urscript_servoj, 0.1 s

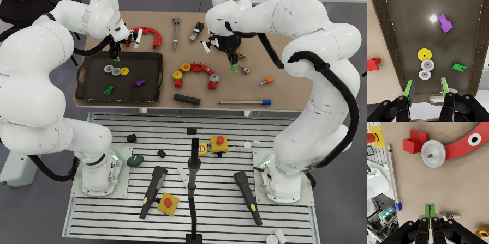R joints 14 19 16 -107 -5 94 -68, 422 -190 65, -45 -26 -85, 85 15 -50, 5. L joints -9 -22 -3 -142 5 120 78, 415 337 151, 0 8 -100, -100 0 0, 53. Camera -313 9 1073, 41 2 -91, 4 -100 -1
servoj([0.2465, 0.3281, 0.2793, -1.8616, -0.0919, 1.6409, -1.1873]) # right
rq_move(242) # right
servoj([-0.1646, -0.3803, -0.0483, -2.4717, 0.0856, 2.0916, 1.3683]) # left
rq_move(102) # left

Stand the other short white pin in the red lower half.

servoj([0.1934, 0.4152, 0.3036, -1.7433, 0.0312, 1.5747, -1.3889]) # right
rq_move(255) # right
rq_move(101) # left
